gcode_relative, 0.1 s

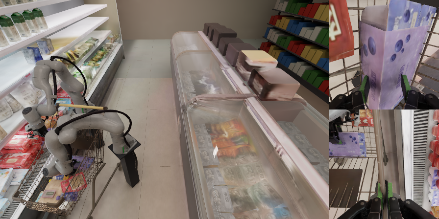R 427 -90 309, -3 -3 -100, 63 -77 1, 10. L 347 118 12, -61 -28 -74, -54 -54 65, 59. Camera 408 1348 1426, -57 -54 -62, -69 72 0

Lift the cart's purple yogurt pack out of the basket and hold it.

T1 G91 G1 X0.0 Y0.0 Z0.0 A0.0 B0.0 C0.0 S0.0
T2 G91 G1 X-2.0 Y0.2 Z3.6 A0.8 B-3.2 C-0.4 S58.4
